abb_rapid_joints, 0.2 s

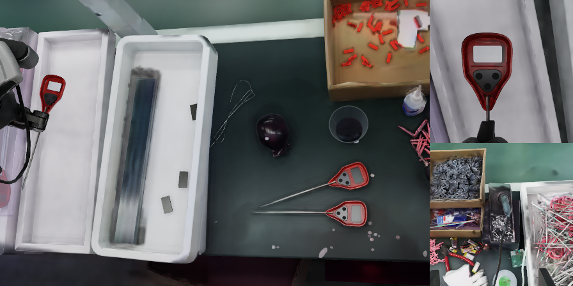R joints -2 -64 -10 -162 -6 128 -5, 353 -369 404, 49 0 -87, -3 -100 -2, 89. L joints 1 6 29 -129 -4 135 45, 465 572 188, 1 1 -100, -23 -97 -1, 2. Camera 261 51 985, 20 25 -95, 4 -97 -25
T_ROB_R: MoveAbsJ [-1.9,-63.6,-10.3,-162.2,-6.0,127.9,-5.3], vmax, fine, tool0;
T_ROB_R: g_MoveTo 89.2;
T_ROB_L: MoveAbsJ [0.8,6.4,29.2,-128.8,-4.0,135.1,45.4], vmax, fine, tool0;
T_ROB_L: g_MoveTo 2.4;

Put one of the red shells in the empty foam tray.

T_ROB_L: MoveAbsJ [4.0,17.8,28.4,-120.1,-11.6,135.0,45.7], vmax, fine, tool0;
T_ROB_L: g_MoveTo 0.0;
